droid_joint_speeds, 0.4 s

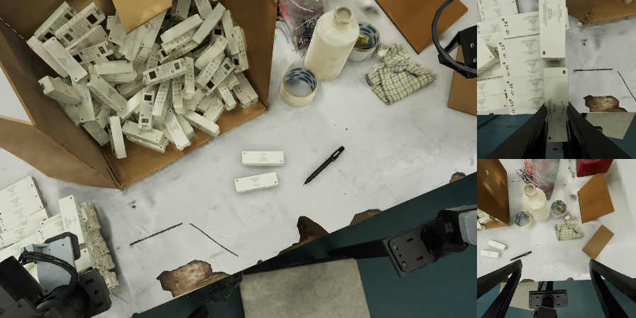R joints -13 76 98 -84 -5 -11, 269 -357 304, 47 -2 -88, -2 -100 1, 98. L joints 21 52 45 -65 7 20, 180 356 124, 33 0 -94, 0 -100 0, 27. Camera 100 106 754, 29 -12 -95, -37 -93 0

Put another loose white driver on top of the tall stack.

[0.00, 0.00, 0.00, 0.00, 0.00, 0.00, 0.00, 0.00, 0.00, 0.00, 0.00, 0.00, -0.02, 0.55]
